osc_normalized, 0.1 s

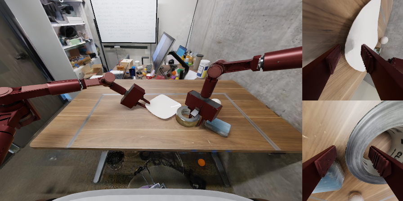R 451 -254 45, -1 0 -100, 82 57 -1, 59. L 605 37 31, 7 -76 -64, 5 -64 77, 36. Base. Camera 58 1 513, 77 0 -63, 0 -100 -1

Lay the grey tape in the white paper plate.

[0.008, 0.008, -0.001, 0.006, -0.005, -0.001, 0.58, 0.000, 0.000, 0.000, 0.000, 0.000, 0.000, 0.22, 0.000, 0.000, 0.000]
